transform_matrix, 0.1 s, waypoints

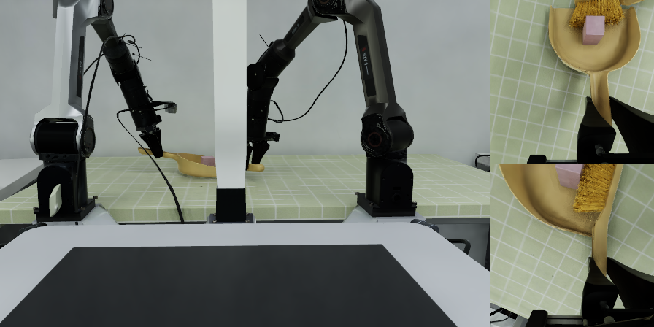R 279 -55 42, 17 11 -98, 46 -89 -2, 22. L 353 187 63, 7 -31 -95, -97 -24 1, 28. Camera -771 4 246, 98 -4 -19, -4 -100 0
right matrix: 0.871 0.462 0.166 0.279 0.450 -0.886 0.109 -0.055 0.197 -0.021 -0.980 0.042; gripper: 0.022
left matrix: 0.229 -0.971 0.067 0.353 -0.920 -0.238 -0.311 0.187 0.318 0.010 -0.948 0.063; gripper: 0.028

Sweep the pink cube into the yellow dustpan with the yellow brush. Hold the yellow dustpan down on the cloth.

right matrix: 0.874 0.458 0.163 0.281 0.444 -0.889 0.113 -0.064 0.197 -0.026 -0.980 0.045; gripper: 0.000
left matrix: 0.227 -0.972 0.066 0.353 -0.919 -0.236 -0.317 0.187 0.324 0.011 -0.946 0.062; gripper: 0.000
